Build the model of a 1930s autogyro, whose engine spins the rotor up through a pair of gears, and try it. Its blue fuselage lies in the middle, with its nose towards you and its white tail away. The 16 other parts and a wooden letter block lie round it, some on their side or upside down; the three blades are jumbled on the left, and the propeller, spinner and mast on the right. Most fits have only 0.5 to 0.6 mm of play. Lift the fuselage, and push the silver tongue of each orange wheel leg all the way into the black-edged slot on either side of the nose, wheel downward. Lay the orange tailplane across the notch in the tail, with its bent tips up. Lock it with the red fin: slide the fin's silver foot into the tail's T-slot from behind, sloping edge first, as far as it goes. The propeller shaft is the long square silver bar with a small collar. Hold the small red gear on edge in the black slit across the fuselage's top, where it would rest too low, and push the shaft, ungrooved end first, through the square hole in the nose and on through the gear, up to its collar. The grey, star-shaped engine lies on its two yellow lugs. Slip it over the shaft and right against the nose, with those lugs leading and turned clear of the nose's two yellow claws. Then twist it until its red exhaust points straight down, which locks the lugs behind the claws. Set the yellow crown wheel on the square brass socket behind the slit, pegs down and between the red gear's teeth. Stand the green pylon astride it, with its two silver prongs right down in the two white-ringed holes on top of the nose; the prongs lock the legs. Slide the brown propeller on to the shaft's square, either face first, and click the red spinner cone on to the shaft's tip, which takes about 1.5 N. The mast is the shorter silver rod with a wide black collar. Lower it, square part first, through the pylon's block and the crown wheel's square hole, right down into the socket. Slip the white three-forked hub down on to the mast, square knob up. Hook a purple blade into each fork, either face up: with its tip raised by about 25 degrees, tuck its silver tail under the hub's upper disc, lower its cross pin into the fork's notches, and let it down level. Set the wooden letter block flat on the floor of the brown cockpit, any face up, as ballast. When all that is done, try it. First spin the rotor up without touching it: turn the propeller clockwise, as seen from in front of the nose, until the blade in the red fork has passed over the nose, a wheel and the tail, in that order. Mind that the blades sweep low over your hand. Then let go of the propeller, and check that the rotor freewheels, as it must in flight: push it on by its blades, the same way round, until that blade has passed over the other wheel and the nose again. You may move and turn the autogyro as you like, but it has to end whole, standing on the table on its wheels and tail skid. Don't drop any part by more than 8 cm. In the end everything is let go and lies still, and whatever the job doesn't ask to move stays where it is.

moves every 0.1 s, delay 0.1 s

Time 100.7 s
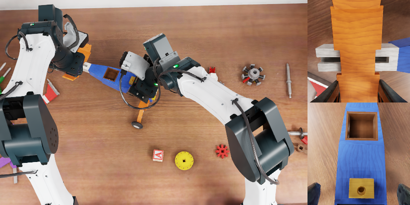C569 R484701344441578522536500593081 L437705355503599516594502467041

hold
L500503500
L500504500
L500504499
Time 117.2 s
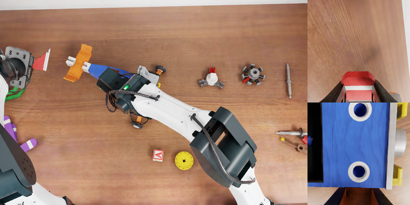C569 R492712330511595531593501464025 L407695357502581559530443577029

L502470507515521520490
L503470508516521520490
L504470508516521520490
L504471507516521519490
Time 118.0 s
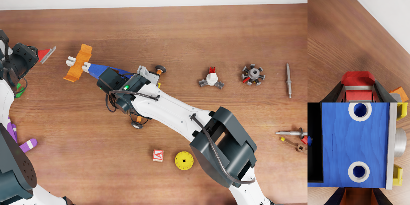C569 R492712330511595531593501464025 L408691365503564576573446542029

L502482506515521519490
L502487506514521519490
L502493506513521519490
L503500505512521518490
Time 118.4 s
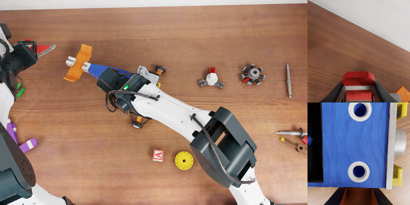C569 R492712330511595531593501464025 L408688369508552585589458517029

L503501505512521518490
L503500505513521518490
L504500505513521518490
L504502504513521518490
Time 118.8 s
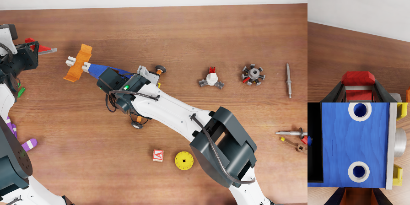C569 R492712330511595531593501464025 L408691372515546587596471499029

L504503504514521519490
L505503504514521518490
L507501503514519517490
L506496502512516514490
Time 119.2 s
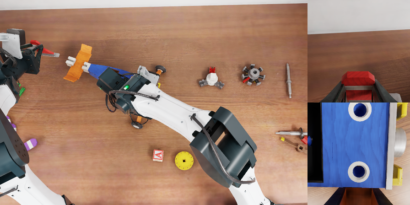C569 R492712330511595531593501464025 L409697374525541588597487479029

L507490499510511510490
L507486498508507507490
L508485497507505505490
L510488495505504503490
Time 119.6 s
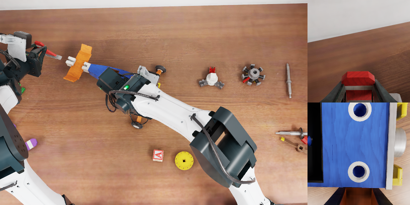C569 R492712330511595531593501464025 L411699374529538588595496470029

L510486495505503502490
L511483495505503502490
L511481497505503502490
L508478498506503503490
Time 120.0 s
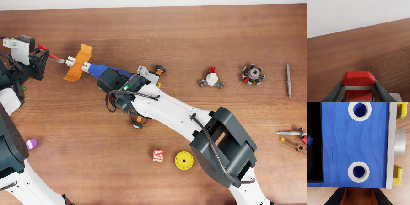C569 R492712330511595531593501464025 L413702372530539587595495469029

L504475500506502503490
L503474500506502503490
L503474500506502503490
L503474500506502503490
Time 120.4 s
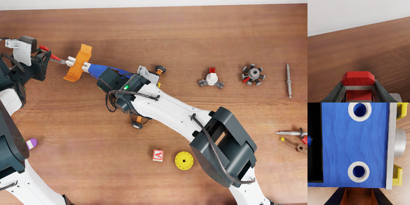C569 R492712330510595531593501464025 L414702372531539587595495469029

L503476500506502503490
L503483499505502502490
L503493499
L502500499
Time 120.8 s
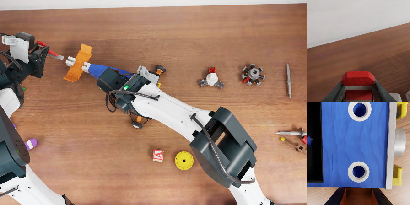C569 R492712330510595531593501464025 L414695372531535589595500468029

hold
hold
hold
L502501500
L504502499
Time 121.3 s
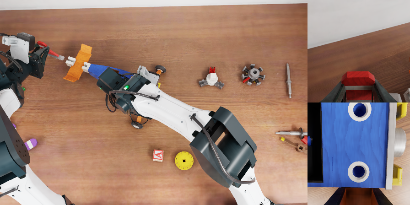C569 R492712330510595531593501464025 L415695372531534589594500467029

L504502499
hold
L499498500
L498498500
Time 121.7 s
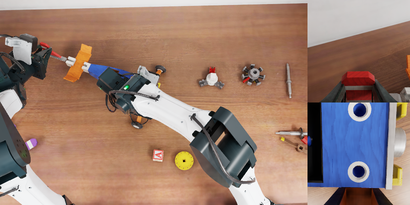C569 R492712330510595531593501464025 L416696372532535588594499466029

L498498501
L498498501
L498498501
L498498501
L498498501
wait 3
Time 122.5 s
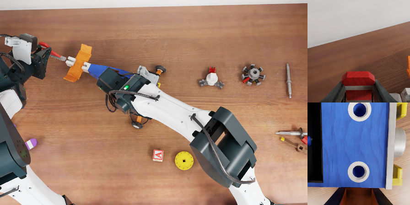C569 R492712330510595531593501464025 L416696372532535588594500466029

hold
L502499499
L505499498
L505499498
L505502498
L503504498
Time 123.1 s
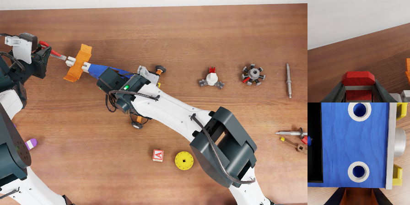C569 R492712330510595531593501464025 L416694372531534589594501467029

L502505498
L502504498
L502504498
L502503499
L503502499
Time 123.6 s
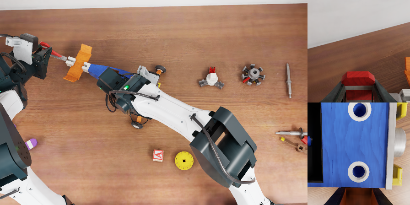C569 R492712330510595531593501464025 L417695372531534589594500467029

L504501498
L503501498
hold
hold
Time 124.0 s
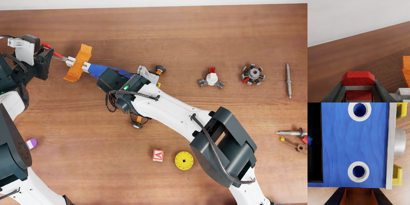C569 R492712330510595531593501464025 L418696371531535588594500467029

hold
L501499499
L503500499
L503500499
L502500500
hold
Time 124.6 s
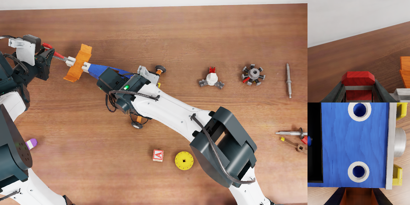C569 R492712330510595531593501464025 L419695371531534588594500467029

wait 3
L502500499
L504500498
L506500497
L506500498
L506500498
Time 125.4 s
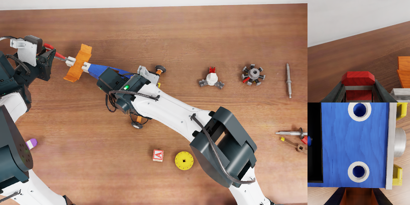C569 R492712330510595531593501464025 L420695370531535588594500467029

L506500498
L505500498
L502500499
hold
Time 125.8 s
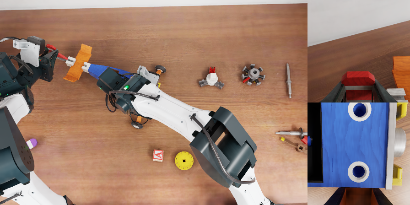C569 R492712330510595531593501464025 L422695370531535588594500467029

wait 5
L500500500500500500524
L500500500500500500524
L500500500500500500520
hold
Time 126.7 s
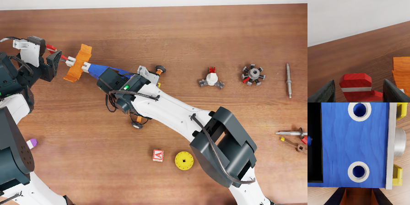C569 R492712330510595531593501464025 L422695370531534589594500467052

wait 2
L498500495
L496498489
L489495488
L483493489
